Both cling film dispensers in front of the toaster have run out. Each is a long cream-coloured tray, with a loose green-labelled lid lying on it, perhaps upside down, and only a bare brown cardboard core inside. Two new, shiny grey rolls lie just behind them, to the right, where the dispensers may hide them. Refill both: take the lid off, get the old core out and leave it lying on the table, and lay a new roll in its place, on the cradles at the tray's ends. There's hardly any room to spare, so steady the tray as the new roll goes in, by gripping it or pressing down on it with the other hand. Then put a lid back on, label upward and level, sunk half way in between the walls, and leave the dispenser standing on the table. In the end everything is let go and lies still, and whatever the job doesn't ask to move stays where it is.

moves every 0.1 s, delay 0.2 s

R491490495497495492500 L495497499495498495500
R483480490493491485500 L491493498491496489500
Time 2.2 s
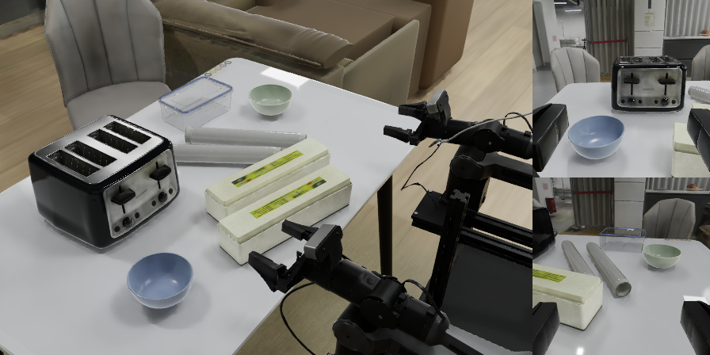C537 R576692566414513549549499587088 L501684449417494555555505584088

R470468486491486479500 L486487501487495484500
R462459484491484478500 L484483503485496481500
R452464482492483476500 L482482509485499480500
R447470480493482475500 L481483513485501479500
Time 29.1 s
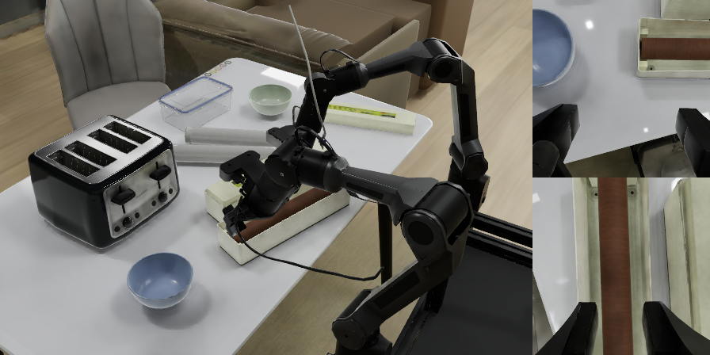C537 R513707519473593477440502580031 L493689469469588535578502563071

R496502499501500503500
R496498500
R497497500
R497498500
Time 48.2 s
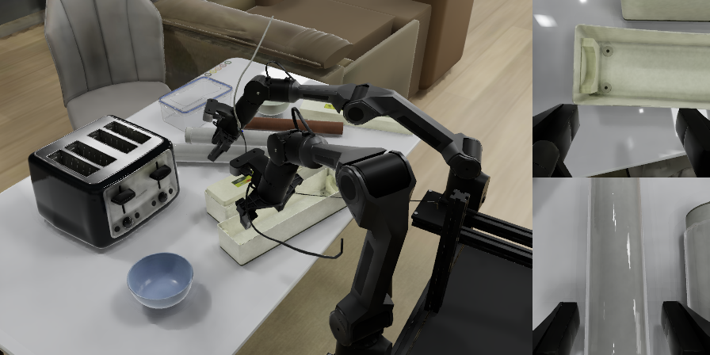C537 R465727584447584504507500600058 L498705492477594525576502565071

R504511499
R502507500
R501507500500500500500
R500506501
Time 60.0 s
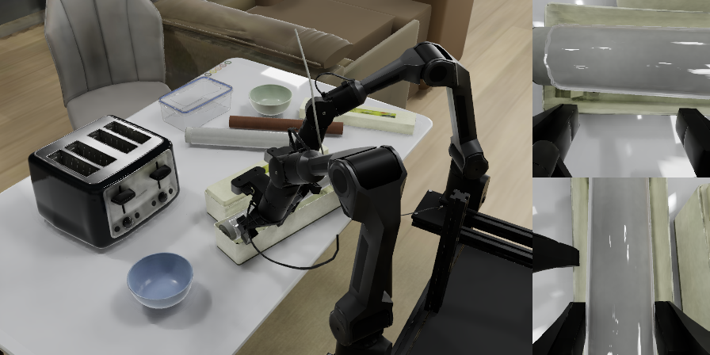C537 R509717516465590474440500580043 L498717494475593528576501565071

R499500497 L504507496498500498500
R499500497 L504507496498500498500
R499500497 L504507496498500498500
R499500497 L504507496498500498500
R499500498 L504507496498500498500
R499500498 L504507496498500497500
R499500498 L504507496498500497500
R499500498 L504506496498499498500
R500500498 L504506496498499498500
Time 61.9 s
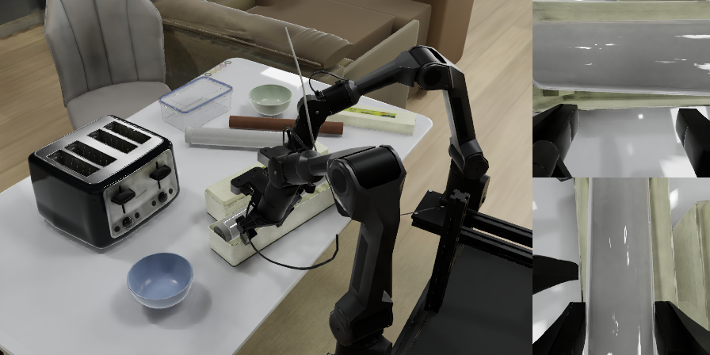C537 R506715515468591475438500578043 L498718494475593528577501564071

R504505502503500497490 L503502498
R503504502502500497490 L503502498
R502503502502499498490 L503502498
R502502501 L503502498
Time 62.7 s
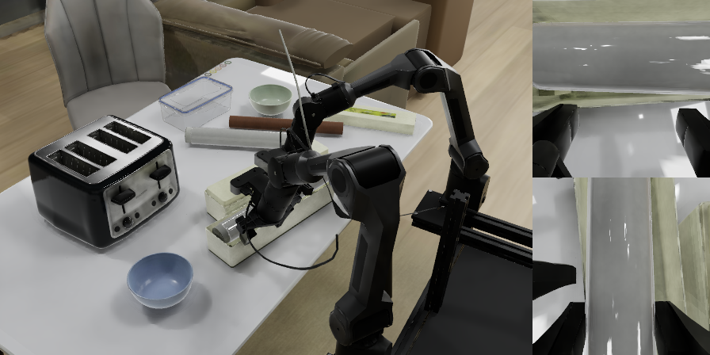C537 R505717514470592476438500578043 L498718494475593528577501564071

R502498501 L504501498
R502498501 L504501499
R502498501 L504501499
R502498501 L504501499
R502498501 L504501498
R502498501 L504501499
R502498501 L504501499
R502499501 L503501499
R502499501 L503501499
R502499501 L503501499
R502499501 L503501498
R502499501 L504501499
R502499503501499500490 L503501499
R501499505501498499490 L503501499
R501499507501497498490 L503501498
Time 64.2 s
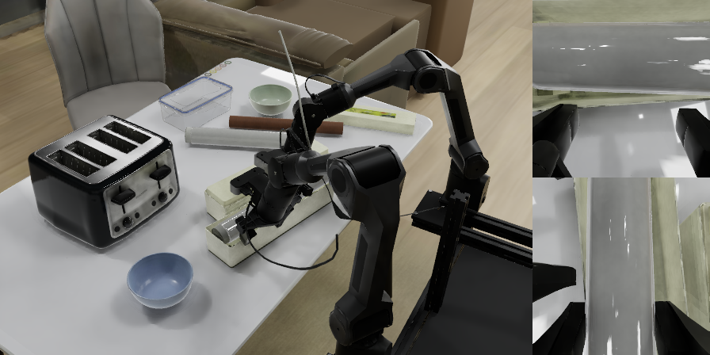C537 R505717514469592476438500578043 L498718494475593528577501564071

R501499509502496498490 L503501499
R501499511502496497490 L503501499
R502499512503496497490 L503501499
R502500513503497496490 L503501499
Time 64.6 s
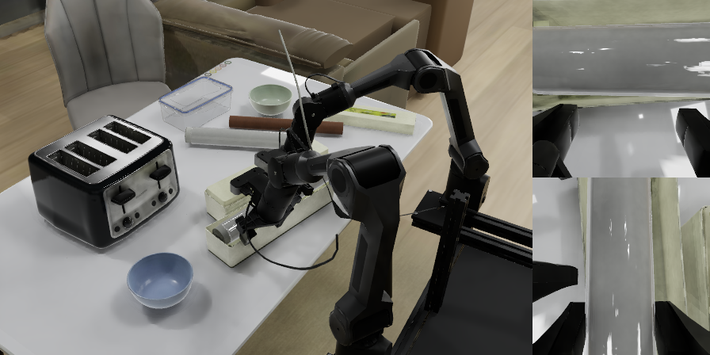C537 R505716514470592476435499576043 L498718494475593528577501564071

R502502514503497496490 L503501498
R502502515503498496490 L503501498
R502503515502498496490 L503501499
R501503512502499496490 L503501499
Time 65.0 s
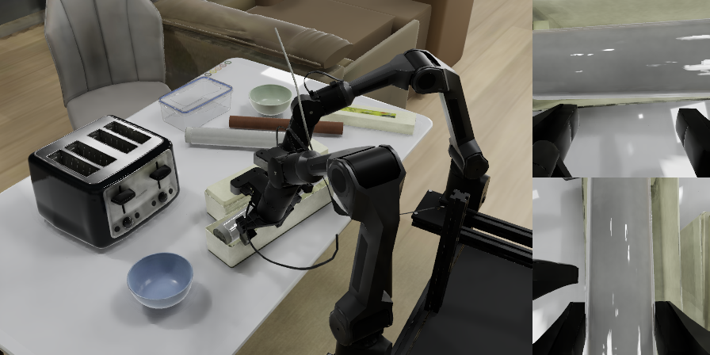C537 R504716514471593475433499574043 L498718494475593528577501564071

R500504510502499497490 L503501499
R500503508 L503501498
R500503507501500498490 L503501499
R500502507 L503501499
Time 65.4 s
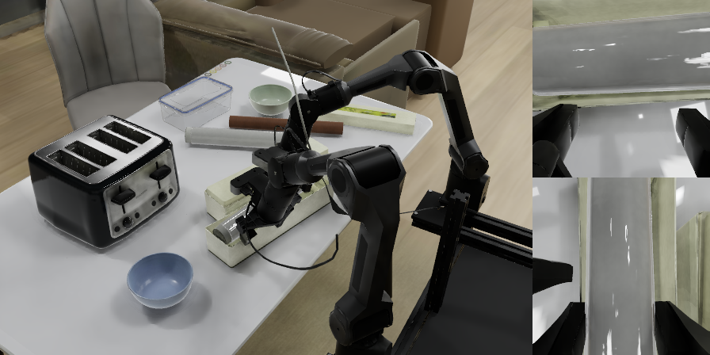C537 R504716515472593476432499573043 L498718494475593528577501564071

R500502507500500499490 L503501498
R500502507 L503501498
R501502507 L503501498
R501502508 L503501499
R501502507 L502501499
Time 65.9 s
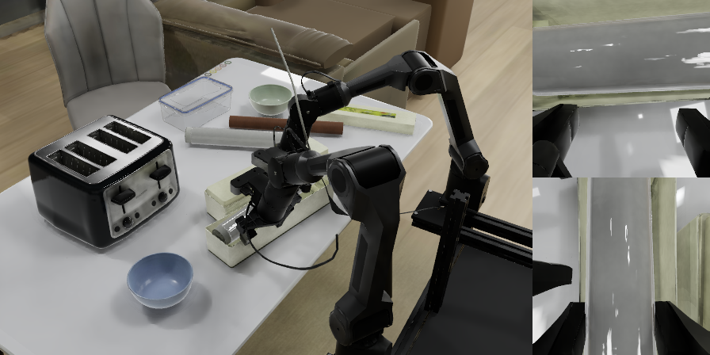C537 R503716515472593475432499573043 L498718494476593528577501564071

R501502507 L502501498
R501502507 L503501498
R501502507 L503501498
R501502507 L502501498
R501502507 L502501498
R501502506 L502501498
R501502504 L502501498
R502502503 L502501499
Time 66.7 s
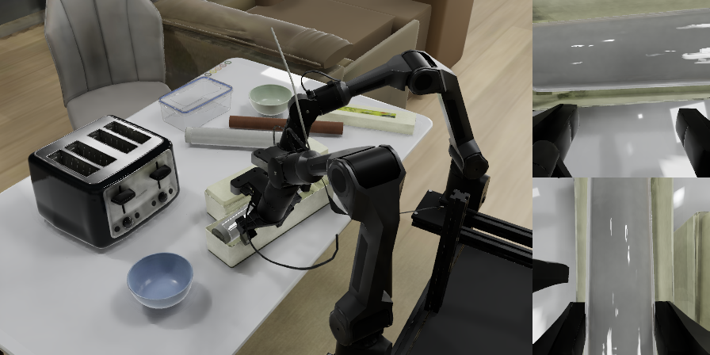C537 R503716516471593475432499573043 L498718494476593528577501564071

R502502503 L502501499
R502502502 L502501498
R502502502 L503501498
R502502502 L502501498
R502501502 L502501498
R502502502 L502501498
R502502502 L502501498
R502501502 L502501498
R502501502 L503501498
R502501502 L503495498
R502501502 L503488497
R502502502 L497487496499497500500
R502502502 L488484497500495501500
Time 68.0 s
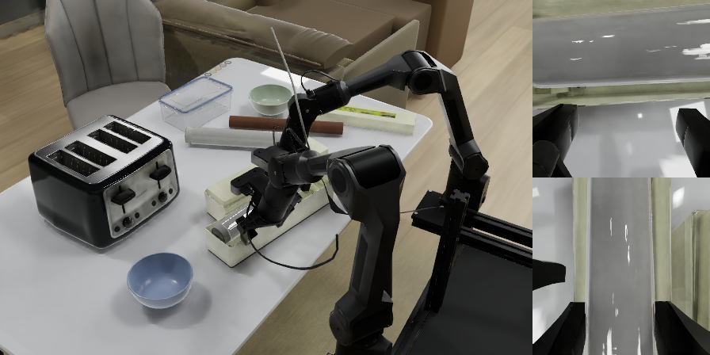C537 R503716516471593475432499573043 L499718493477594527576500564071

R502501501 L480484498502493503500
R502501501 L476486498502492503500
R502501501 L480489497501493503500
R502501501 L485490498501496503500
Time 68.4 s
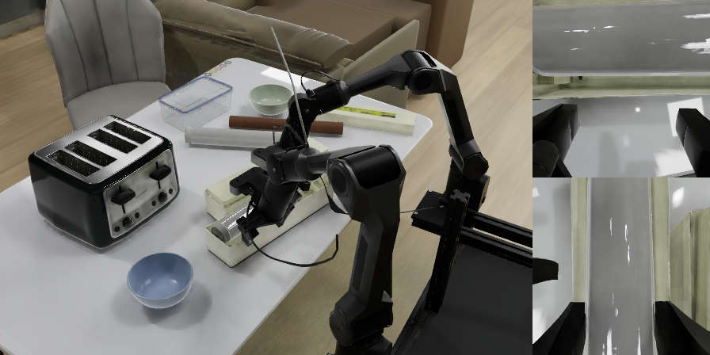C537 R503716516471593475432499573043 L497717492477594525573500569071

R502501500 L489491499501498503500
R501501500 L490491499501499503500
L490490500501500503500
L491490500501500503500
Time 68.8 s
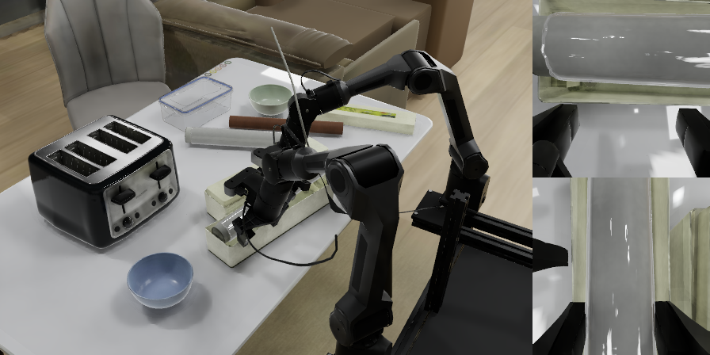C537 R503716516472593475432499573043 L496717492477594524571500571071

L491490500501500503500
L491491500501500503500
L491490500501500503500
L491490500501500503500
L491490500501500503500
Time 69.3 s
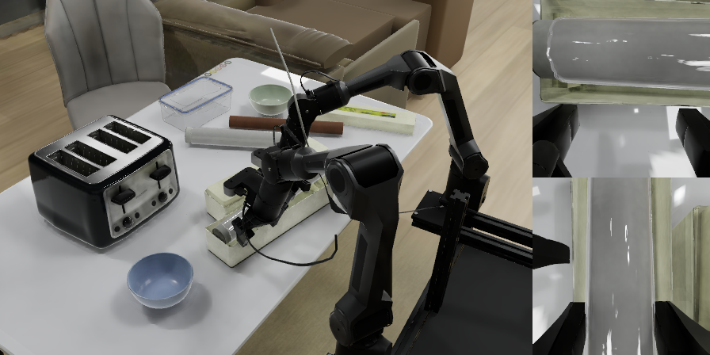C537 R504717516473593475432499573043 L496717492477594523570500571071

L491490500501500503500
L491491500501500503500
L494492500501500503500
L495493499
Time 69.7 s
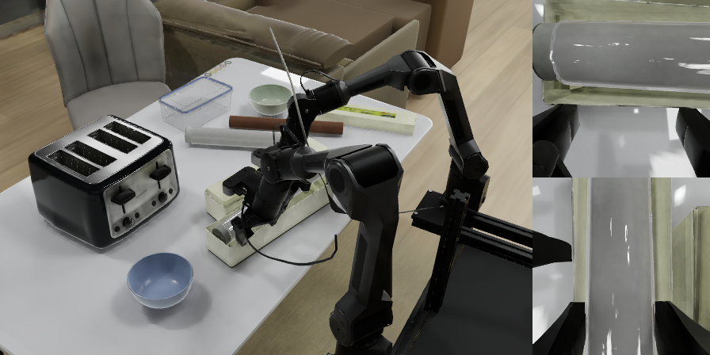C537 R503716516472593475432499573043 L495716492477594524570500571071

L495493500
L495493500
L495493500
L495493500
L495493500
L495493500
L496494500
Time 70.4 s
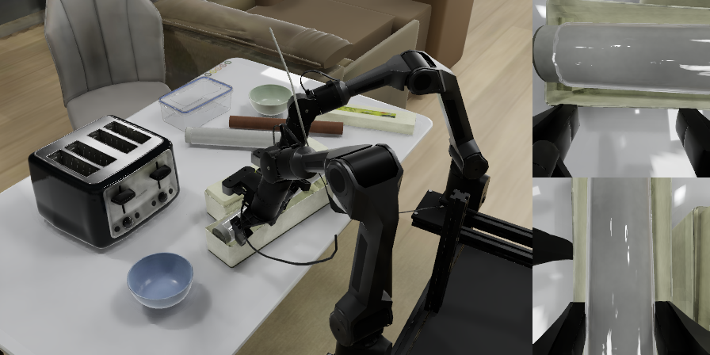C537 R503716516472593475432499573043 L494716492476594523571501571071

L498496500
L499498500
L499498500
L499498500
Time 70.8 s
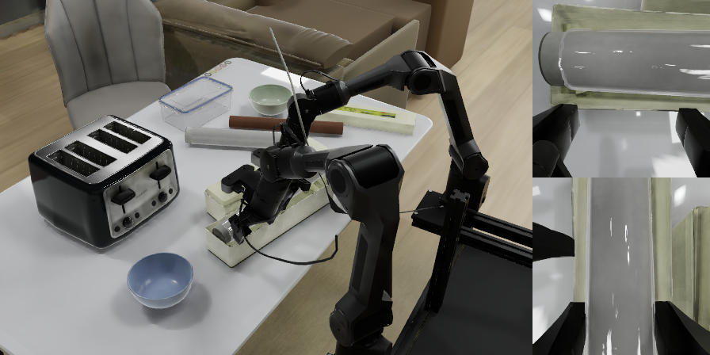C537 R503716516473593475432499573043 L494715492474594524571501571071

L499498500
L499498500
L499498500
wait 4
L498503499
L497507499
L497510499
L498512499500500500500
L500515500
L500516500
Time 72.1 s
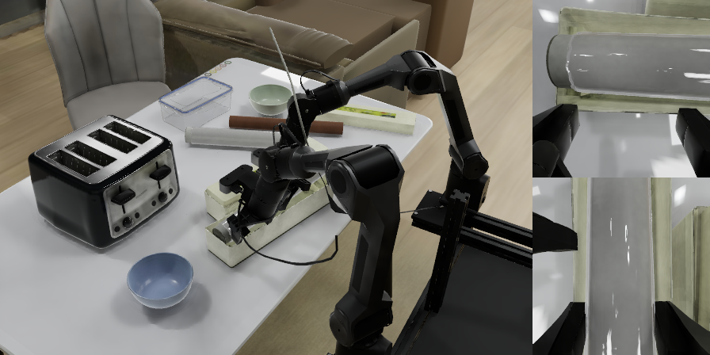C537 R503716516473593475432499573043 L493715492474593524570501572071

R501500502 L500512500
R502500504 L501509500
R502500505 L501508500
R503500506 L501508500
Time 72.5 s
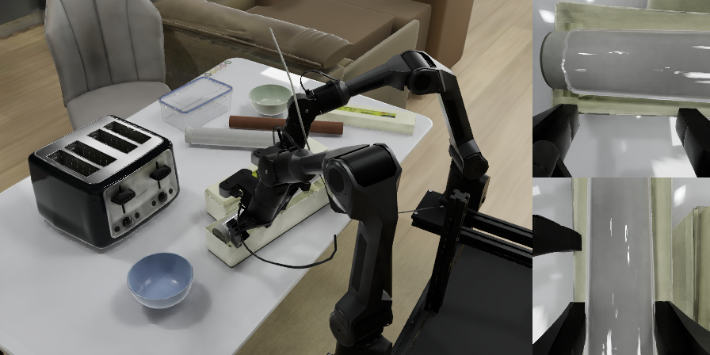C537 R503716516472593475432499573043 L492717492474593524570501572071

R503500504501500498490 L501508499
R503500503502500497490 L501508499
R503500501502500497490 L501508500
R502501500502500497490 L501508500
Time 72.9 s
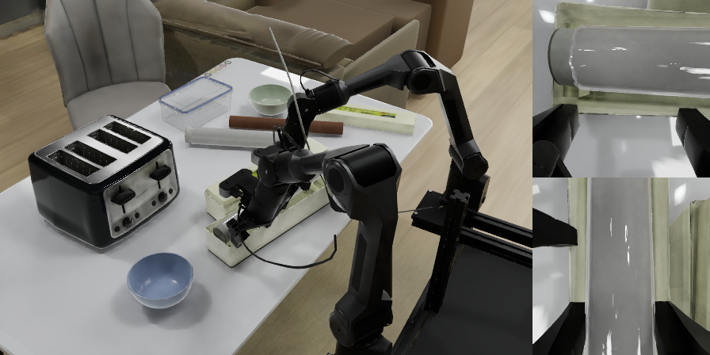C537 R504716518474593476432499573043 L492717492474593524570501571071

R501501500 L501508499
L501508499
L501508500
L501508500
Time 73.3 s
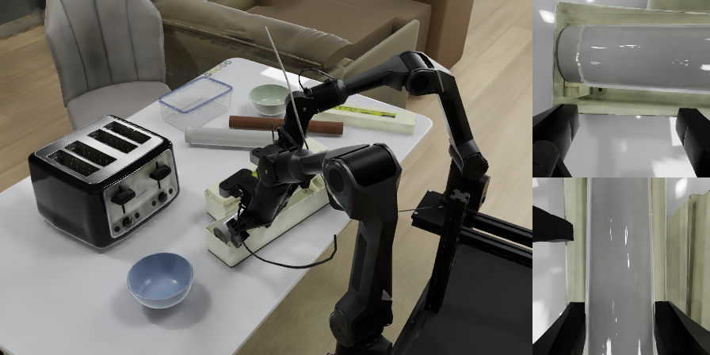C537 R504716519476594478432500573043 L492717492474593524570501571071

L501508499
L501508500
L501508500
L501508500
L501508500
L501508499
L501507499
L502507498
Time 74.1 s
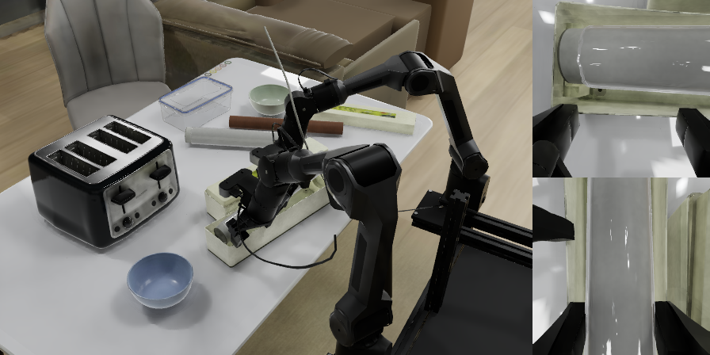C537 R504716519476595478432500574043 L492717492473593525570501571071

L502507498
L502507497
R499500498 L502507497
R498500497 L502507498
R497500497 L502507498
R497500497500501500490 L502507498
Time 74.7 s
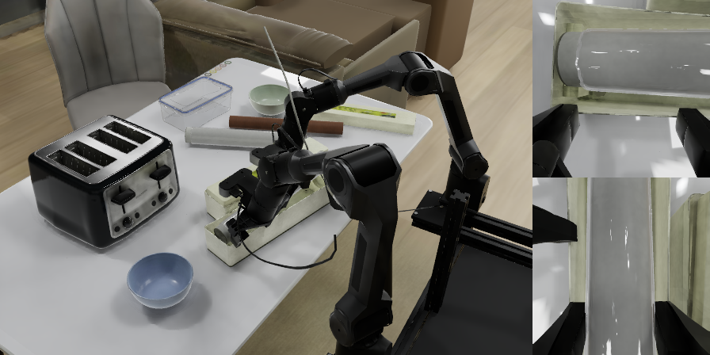C537 R504716518476595478432500573043 L492717492473593525570501571071

R497500498 L502507497
R498500498 L502507498
R498499498 L502507498
R498499498 L502507498
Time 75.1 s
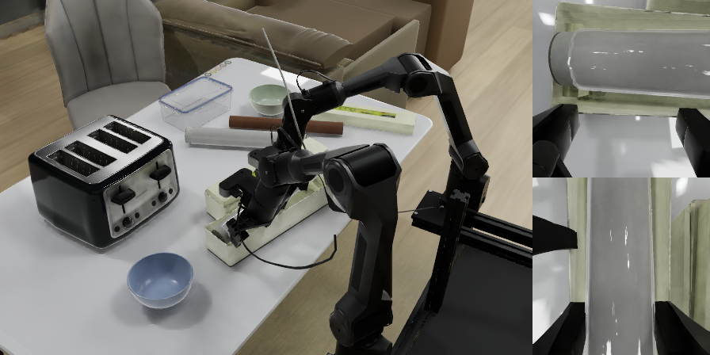C537 R503717517476595478433500574043 L492717492473593525570501571071

R498499499 L502507498
L502507497
L502507497
L502507497
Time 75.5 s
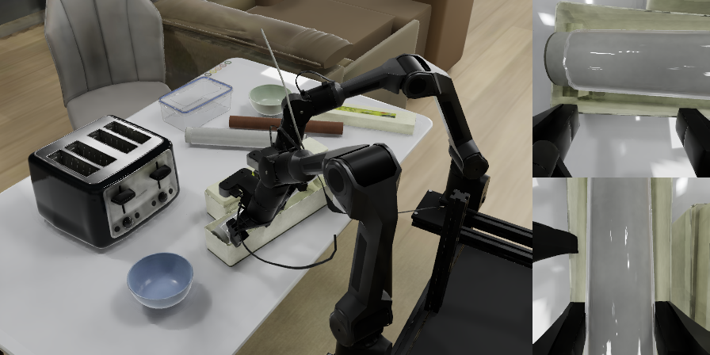C537 R502717517476595478433500574043 L492717492473593526570501571071

L502507497
L502507497
L502507497
L502507497
L502507497
L502507497
L502507497
L502507497
L502507497
R500499500500500501515 L502508497
R500499500500500501515 L502510497
R500500500500500501510 L502510497
L503508497
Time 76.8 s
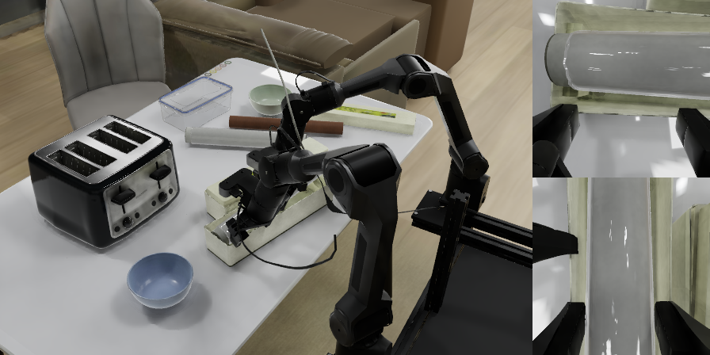C537 R503717516476595478432500574056 L492718492473593526570500572071

L503509496
R499500502 L503509496
R499500502 L502508496
L503508496
